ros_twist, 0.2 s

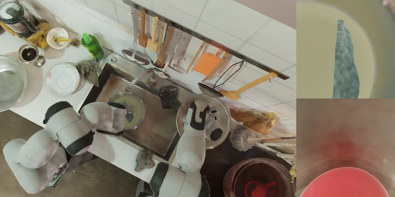R 614 -299 230, 36 36 -86, 70 -71 0, 66. L 425 79 108, 27 -40 -87, 51 -71 49, 5. Camera 364 -106 1629, 13 6 -99, 45 -89 0

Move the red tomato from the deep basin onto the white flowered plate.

right_twist: {linear: {x: 0.000, y: 0.000, z: 0.000}, angular: {x: 0.00, y: 0.00, z: 0.00}}
right_gripper: {position: 0.064}
left_twist: {linear: {x: 0.005, y: -0.008, z: -0.051}, angular: {x: 0.09, y: 0.04, z: -0.10}}
left_gripper: {position: 0.000}
